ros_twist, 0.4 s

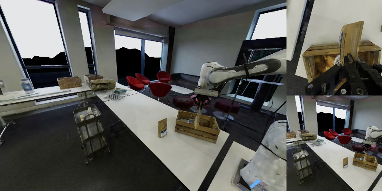R 395 -22 332, -3 0 -100, 92 38 -3, 6. Camera 140 743 703, 73 -58 -37, -62 -79 1

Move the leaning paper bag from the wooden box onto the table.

twist: {linear: {x: -0.039, y: 0.101, z: -0.047}, angular: {x: 0.07, y: 0.02, z: -0.12}}
gripper: {position: 0.000}
